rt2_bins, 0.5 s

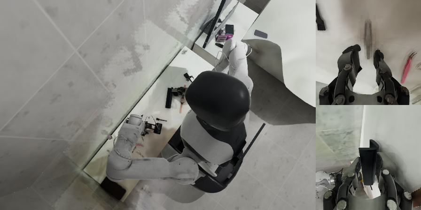R 306 -142 31, 81 48 -33, -26 -20 -94, 31. L 276 189 34, -24 -12 -96, -45 89 0, 25. Camera 144 247 1383, 13 -17 -98, -78 -62 0

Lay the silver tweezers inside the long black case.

0 128 128 128 128 128 128 219 123 127 122 129 129 131 202
